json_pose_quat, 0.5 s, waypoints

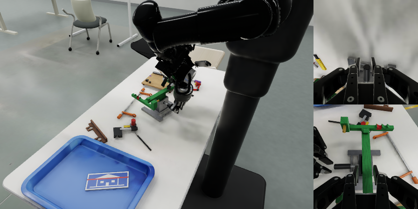R 336 31 131, 22 57 -79, 96 -27 7, 34. L 239 82 63, 21 -29 -93, 22 94 -25, 26. Camera -76 807 677, 41 -69 -60, -86 -52 1
{"right": {"position": [0.336, 0.031, 0.131], "rotation": [0.167, -0.748, -0.579, -0.277], "gripper": 0.034}, "left": {"position": [0.239, 0.082, 0.063], "rotation": [0.121, 0.095, 0.978, -0.138], "gripper": 0.026}}

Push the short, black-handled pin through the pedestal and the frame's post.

{"right": {"position": [0.336, 0.027, 0.139], "rotation": [0.165, -0.748, -0.578, -0.281]}, "left": {"position": [0.232, 0.085, 0.062], "rotation": [0.122, 0.096, 0.978, -0.139], "gripper": 0.023}}
